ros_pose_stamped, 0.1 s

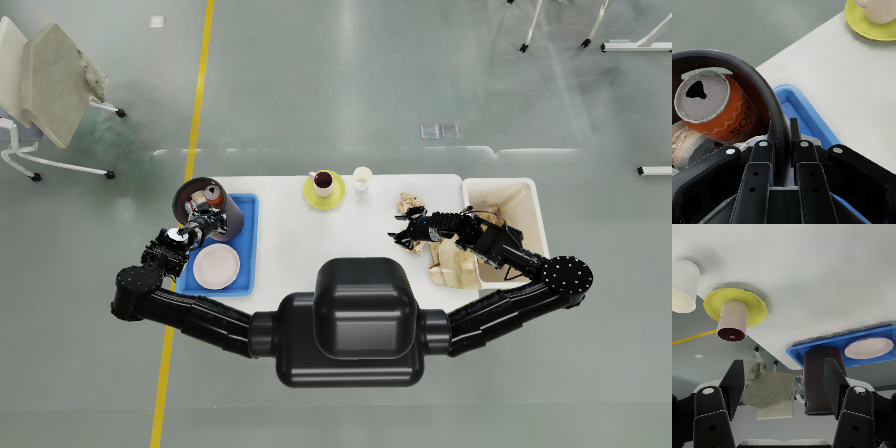R 322 -160 333, 28 61 -74, -91 42 0, 59. L 403 427 250, 64 -26 -72, -53 -83 -17, 12. Camera 11 32 1375, 29 0 -96, -1 -100 0
right_pose: {position: {x: 0.3224, y: -0.1597, z: 0.3327}, orientation: {x: -0.501, y: 0.787, z: 0.195, w: 0.302}}
right_gripper: {position: 0.0594}
left_pose: {position: {x: 0.4025, y: 0.4270, z: 0.2501}, orientation: {x: 0.882, y: -0.289, z: 0.373, w: 0.023}}
left_gripper: {position: 0.0122}

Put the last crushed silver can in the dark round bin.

right_pose: {position: {x: 0.3224, y: -0.1597, z: 0.3327}, orientation: {x: -0.501, y: 0.787, z: 0.194, w: 0.302}}
right_gripper: {position: 0.0587}
left_pose: {position: {x: 0.4058, y: 0.4078, z: 0.2393}, orientation: {x: 0.884, y: -0.301, z: 0.359, w: 0.008}}
left_gripper: {position: 0.0000}
